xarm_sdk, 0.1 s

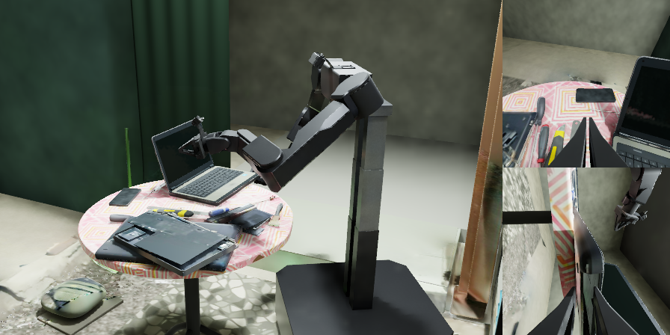R 296 -276 3, 62 76 17, -11 -13 99, 18. L 575 19 224, 92 -30 -27, -30 -95 4, 2. Camera 524 1844 819, -10 -93 -34, -99 11 0
right.set_servo_cartesian([296.2, -276.3, 2.9, 80.4, 0.0, 140.7])
right.set_gripper_position(151)
left.set_servo_cartesian([574.5, 18.6, 223.7, 171.3, -74.2, -9.0])
left.set_gripper_position(19)

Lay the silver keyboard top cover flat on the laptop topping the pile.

right.set_servo_cartesian([293.2, -310.2, 4.9, 83.1, 0.3, 139.3])
right.set_gripper_position(293)
left.set_servo_cartesian([570.6, 76.6, 225.6, 174.7, -74.9, -6.9])
left.set_gripper_position(25)
